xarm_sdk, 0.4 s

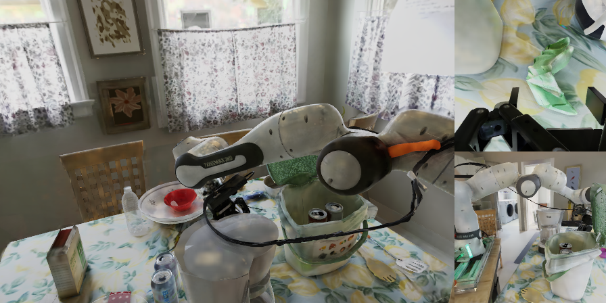R 656 -19 126, -49 -14 -86, 19 95 -26, 74. Camera 169 551 710, 62 -69 -37, -76 -65 -7
arm.set_servo_cartesian([655.8, -19.2, 125.8, -162.9, -25.8, 161.3])
arm.set_gripper_position(715)

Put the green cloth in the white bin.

arm.set_servo_cartesian([663.0, -30.3, 97.2, -176.8, -25.4, 189.0])
arm.set_gripper_position(719)
